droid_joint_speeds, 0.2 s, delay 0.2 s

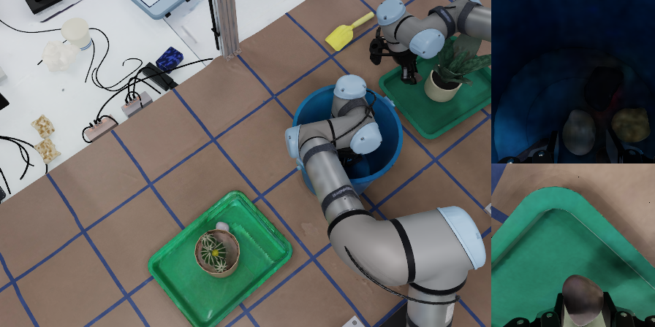R joints 85 -61 94 -105 -108 -42, 554 -374 53, -33 -27 -90, 64 -77 0, 39. L joints -116 -121 -89 -72 94 -162, 485 8 57, -19 16 -97, 70 72 -2, 48. Camera 158 520 1454, 32 -20 -93, -61 -79 -4

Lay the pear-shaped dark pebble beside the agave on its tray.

[0.00, 0.00, 0.00, 0.00, 0.00, 0.00, 1.00, 0.00, 0.01, -0.01, 0.00, 0.00, 0.00, 0.46]
